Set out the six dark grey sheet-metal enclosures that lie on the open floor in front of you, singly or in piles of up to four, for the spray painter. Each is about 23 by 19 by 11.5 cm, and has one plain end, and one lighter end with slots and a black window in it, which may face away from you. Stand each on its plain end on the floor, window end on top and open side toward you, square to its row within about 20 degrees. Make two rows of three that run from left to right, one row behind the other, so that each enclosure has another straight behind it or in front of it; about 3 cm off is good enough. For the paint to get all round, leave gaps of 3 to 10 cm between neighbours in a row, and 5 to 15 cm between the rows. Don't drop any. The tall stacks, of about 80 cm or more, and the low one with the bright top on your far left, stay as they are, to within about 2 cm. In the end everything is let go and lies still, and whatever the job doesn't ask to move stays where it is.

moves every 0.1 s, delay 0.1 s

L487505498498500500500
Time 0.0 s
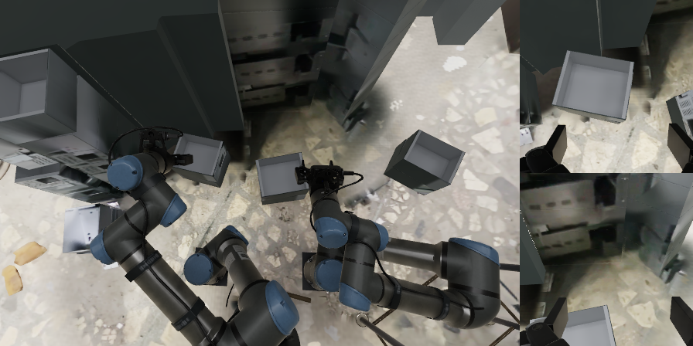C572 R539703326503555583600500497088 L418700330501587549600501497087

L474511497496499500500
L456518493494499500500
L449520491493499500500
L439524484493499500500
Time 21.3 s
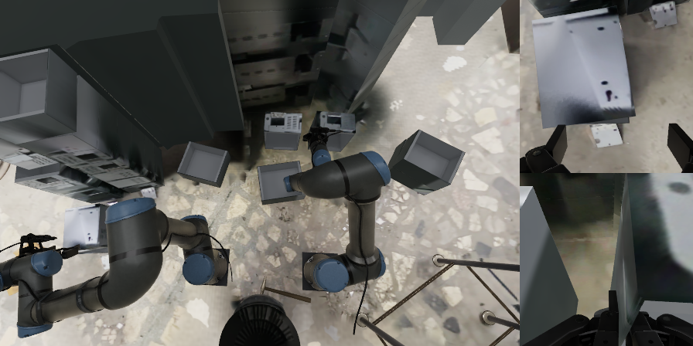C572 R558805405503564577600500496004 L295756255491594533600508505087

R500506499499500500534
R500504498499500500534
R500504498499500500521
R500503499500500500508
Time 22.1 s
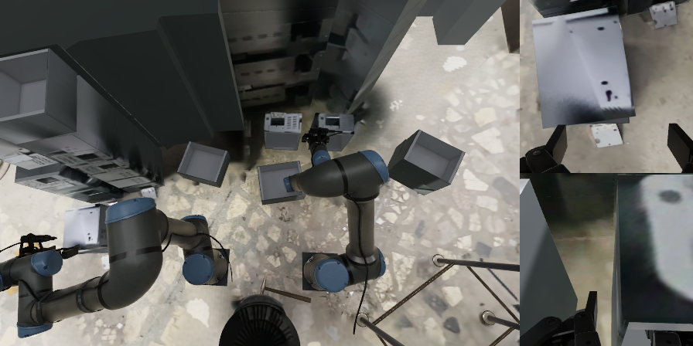C572 R558806405503564577600500496039 L295756255491594533600508505087

hold
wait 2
R500492490
R499483479
R499470466
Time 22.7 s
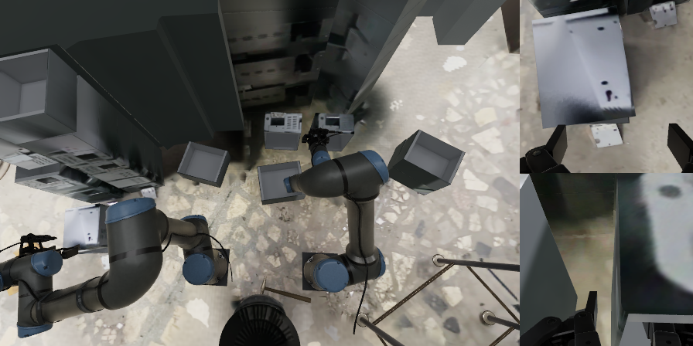C572 R558806403503564576600500496039 L295756255491594533600508505087

R498463461
R499458452497502504507
R498457446493505509507
R499468446488510516512
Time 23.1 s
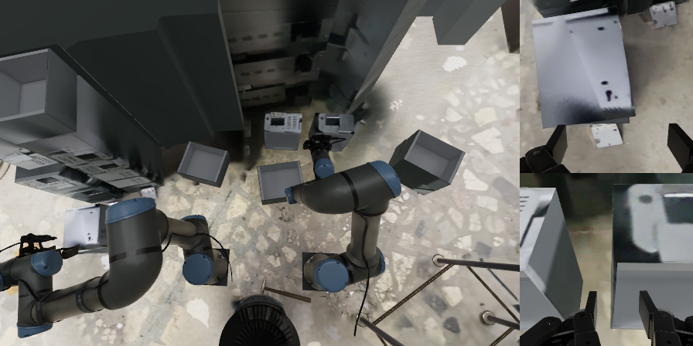C572 R558793387502566575600503495042 L295756255491594533600508505087

R498480450486513519505
R498493457484516521509
R498497459483517520500
R498500462482518520507
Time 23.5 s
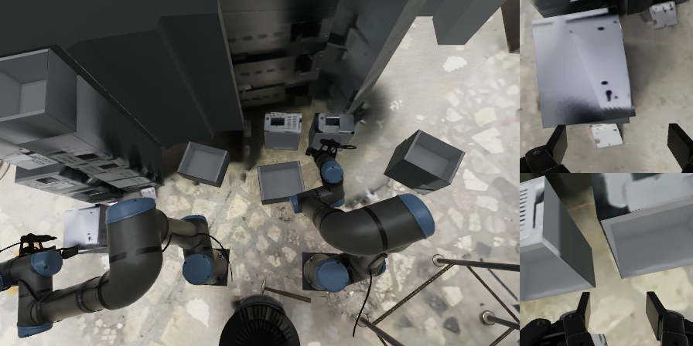C572 R557787370497579562594523476053 L295756255491594533600508505087

R498501462482518519500
R497500464482518519500
R496501464482518518500
R495500464482518518500
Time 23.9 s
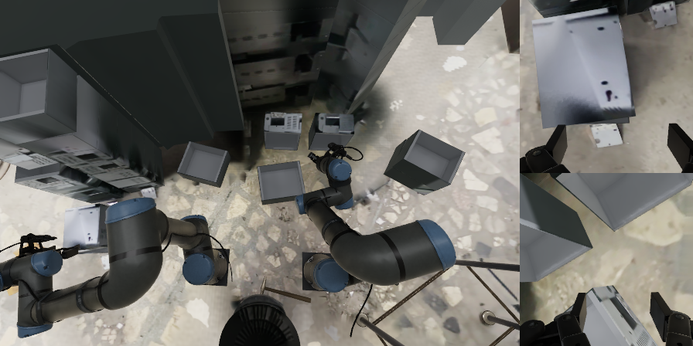C572 R556788356488589544579535450058 L295756255491594533600508505087

R494499463482519517500
R493498463481519517500
R492498464481519516500
R491499465480518516500
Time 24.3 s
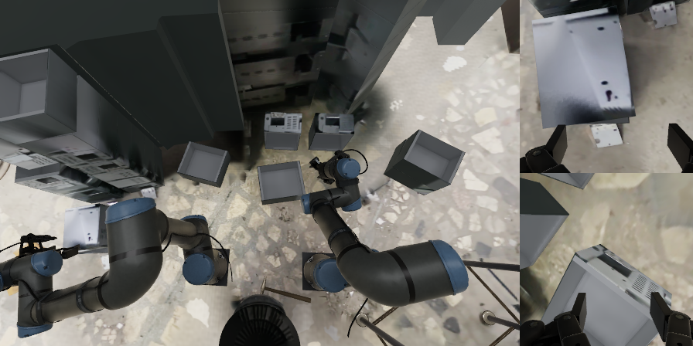C572 R553789342476594526556535425058 L295756255491594533600508505087

R490499464480518515500
R489502465479518515500
R487504466479518514500
R484512471480516513500
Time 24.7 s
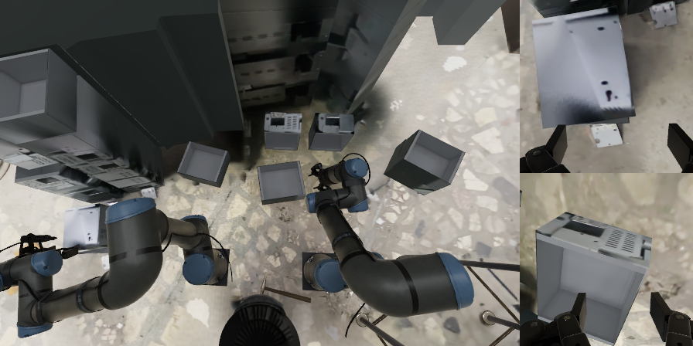C572 R549789329462592508532521408058 L295756255491594533600508505087

R482517474481514511500
R481525483485510508500
R481528490489507506500
R487520496494503503500
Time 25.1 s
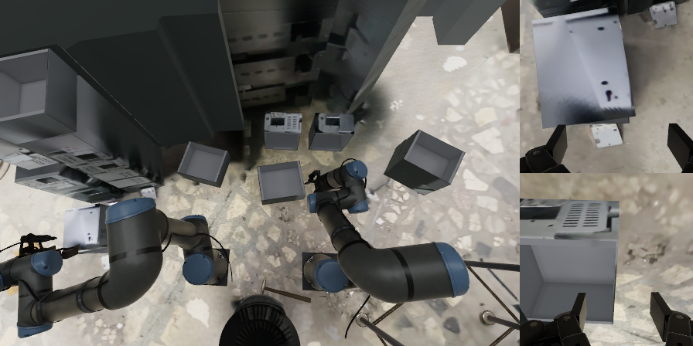C572 R543796321451587496514503401058 L295756255491594533600508505087

R494508498
hold
R500498501
hold
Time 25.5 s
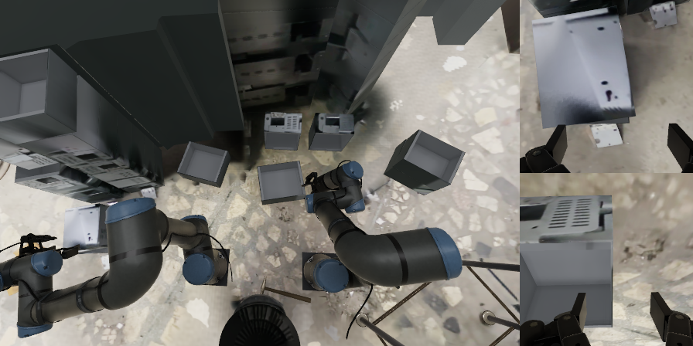C572 R540799320449586493513499401058 L295756255491594533600508505087

hold
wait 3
R494512500
R487524499
R479539497
